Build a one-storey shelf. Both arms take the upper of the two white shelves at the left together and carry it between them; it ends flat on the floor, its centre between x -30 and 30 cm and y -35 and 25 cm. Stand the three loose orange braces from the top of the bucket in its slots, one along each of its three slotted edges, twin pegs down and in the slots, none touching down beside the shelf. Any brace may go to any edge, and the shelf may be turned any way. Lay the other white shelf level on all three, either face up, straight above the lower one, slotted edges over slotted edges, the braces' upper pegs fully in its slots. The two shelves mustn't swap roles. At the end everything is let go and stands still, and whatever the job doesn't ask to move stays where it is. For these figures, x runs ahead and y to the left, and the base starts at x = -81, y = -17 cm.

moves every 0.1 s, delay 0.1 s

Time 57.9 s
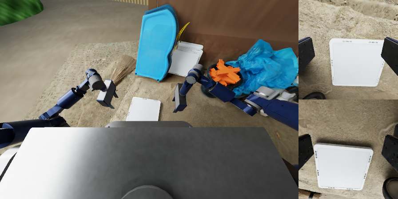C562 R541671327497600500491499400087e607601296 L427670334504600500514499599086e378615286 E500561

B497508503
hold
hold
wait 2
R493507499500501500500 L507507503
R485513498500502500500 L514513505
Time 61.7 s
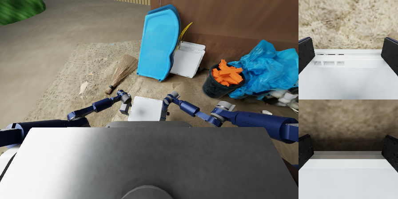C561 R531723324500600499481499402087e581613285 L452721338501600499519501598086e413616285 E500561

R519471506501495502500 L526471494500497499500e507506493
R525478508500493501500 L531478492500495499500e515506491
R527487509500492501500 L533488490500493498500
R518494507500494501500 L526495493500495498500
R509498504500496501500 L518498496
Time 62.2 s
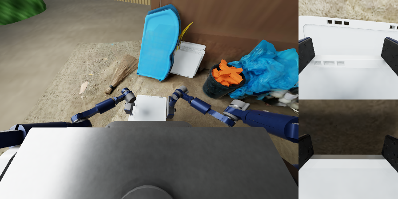C561 R544712328500600499490499400087e597613287 L464710335501600499510501600086e418618282 E500561

R501499501 L511499499
R496499500 L506499500
R495499500 L504500500
R495499500 L505500500
R494499501 L505499501
R495499501 L505499501
R495499500 L504500500
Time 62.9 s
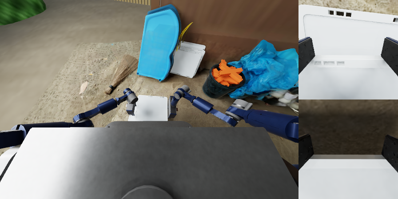C561 R546712328500600499492499400087e600612287 L466710334501600499508501600086e420618282 E500561

R495499500 L504500500
R495499500 L505500500
R495499500 L505500500
R495499500 L505499500
R495499500 L505499500
R495499500 L504500500
R494499500 L504500500 B499496500
R494499500 L505499500 B499491500
R495499501 L505499500 B499486500
R495499501 L505500501 B499483500
R495499500 L504500500 B499482500
R495499500 L504499500 B499482500
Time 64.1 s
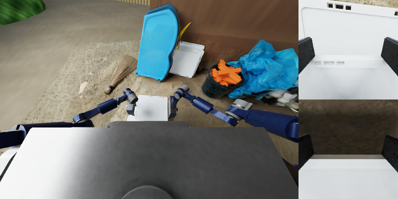C562 R539714329500600499491499400087e593614287 L459712335501600499509501600086e413620284 E500561

R495499500 L505500500 B499482500
R495499500 L505500500 B499482500
R495499500 L504499500 B499481500
R495499500 L504500500 B499481500
R495499500 L505500500 B499481500
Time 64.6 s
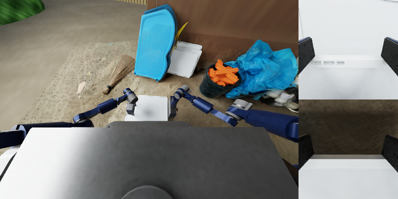C561 R543708324500600499492499400087e597609282 L463707330501600499508501600086e417615278 E500561

R495499500 L505499500 B499482500
R495499500 L505500500 B499482500
R495499500 L504500500 B499482500
R495499500 L504499500 B499482500
R494499501 L505499501 B499481500
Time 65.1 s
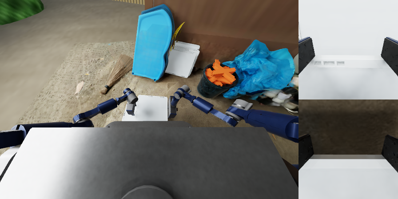C562 R547711327500600499491499400087e600612285 L466710334501600499509501600086e420618282 E500561

R495499501 L505500500 B499481500
R495499500 L504500500 B499481500
R495499500 L505500500 B499482500
R495499500 L505500500 B499482500
R495499500 L504499500 B499482500
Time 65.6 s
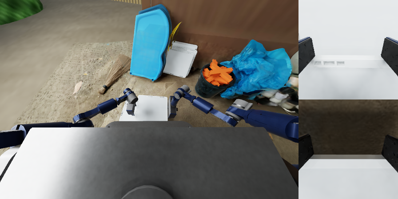C562 R550713331500600499492499400087e603613290 L470711337501600499508501600086e423619285 E500561

R495499500 L505499500 B499482500
R495499500 L505500501 B499482500
R495499500 L504500500 B499482500
R494499500 L505499500 B499481500
R494499501 L505500500 B499481500
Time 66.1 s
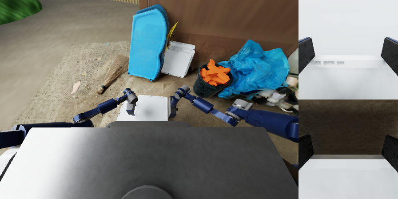C562 R547713325500600499490499401087e600614282 L467712332501600499510501599086e420619281 E500561

R495500501 L504500500 B499481500
R495499500 L504499500 B499482500
R495499500 L505499500 B499482500
R495499500 L505500501 B499482500
R495499500 L505500500 B499482500
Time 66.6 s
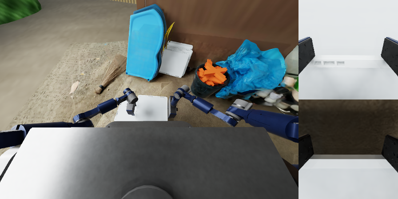C561 R547711328500600499492499400087e601612287 L467710335501600499508501600086e421617283 E500561

R495499501 L505499500 B499481500
R495499501 L504499500 B499481500
R495499500 L504500500 B499481500
R495499500 L505500500 B499482500
R495499500 L505500501 B499482500
